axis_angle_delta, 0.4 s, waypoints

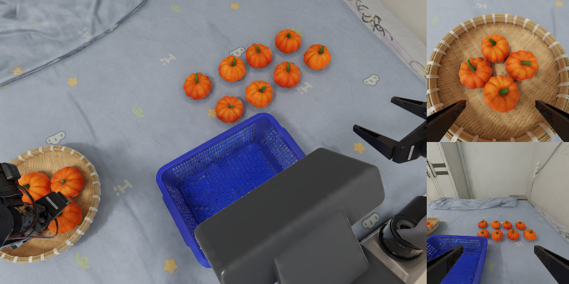R 204 -328 299, 87 4 -49, 4 -100 -1, 94. L 434 315 108, 24 6 -97, 22 -98 -1, 94. Camera 176 46 747, 31 -20 -93, -54 -84 0

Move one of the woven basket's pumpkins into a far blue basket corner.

left position: 0.2 -0.4 -7.3; rotation: -0.02 -0.16 0.99 4.7
